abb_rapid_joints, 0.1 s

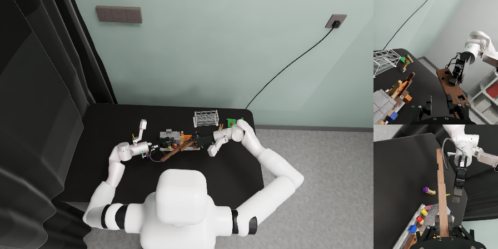R joints 83 53 -92 -90 24 -42 43, 416 -44 252, -6 90 -43, 48 40 78, 14. L joints -9 36 12 -108 -64 43 -33, 425 57 249, 36 -93 -9, -72 -34 60, 29. Camera -137 -11 1309, 53 0 -85, 3 -100 3
T_ROB_R: MoveAbsJ [83.4,53.4,-92.2,-89.5,24.1,-41.8,43.1], vmax, fine, tool0;
T_ROB_R: g_MoveTo 14.0;
T_ROB_L: MoveAbsJ [-9.2,35.6,11.9,-107.8,-64.0,43.5,-33.2], vmax, fine, tool0;
T_ROB_L: g_MoveTo 28.7;

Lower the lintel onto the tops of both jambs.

T_ROB_R: MoveAbsJ [84.8,57.6,-93.2,-94.6,33.7,-36.9,48.0], vmax, fine, tool0;
T_ROB_R: g_MoveTo 0.0;
T_ROB_L: MoveAbsJ [-12.1,34.9,14.4,-99.9,-64.2,40.9,-42.2], vmax, fine, tool0;
T_ROB_L: g_MoveTo 28.4;
